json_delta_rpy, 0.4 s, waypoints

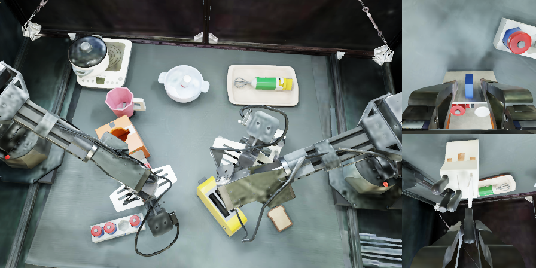R -18 -143 209, 70 -34 -62, 42 91 -3, 11. L -102 117 62, 12 8 -99, -55 83 -1, 30. Camera -305 -25 877, 41 1 -91, 7 -100 2

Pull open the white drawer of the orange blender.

{"right": {"position": {"x": 9.7, "y": -4.7, "z": -2.7}, "rotation": {"roll": 1.4, "pitch": 4.7, "yaw": 0.5}, "grip": 0.00}, "left": {"position": {"x": 0.6, "y": 0.6, "z": 0.0}, "rotation": {"roll": 0.0, "pitch": 0.2, "yaw": 0.1}}}
